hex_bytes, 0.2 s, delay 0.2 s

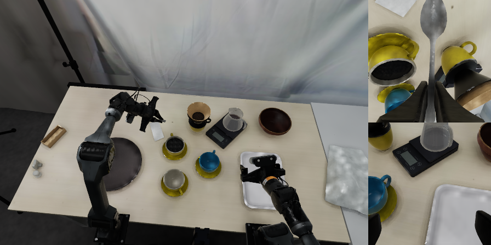R 293 828 349, -11 67 73, 99 0 15, 99. L -101 849 585, 57 81 13, 35 -38 86, 7. Camera 1023, 1 83 56, 100 -2 0

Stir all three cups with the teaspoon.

8008008008008008000008677919259419BEA10FFF
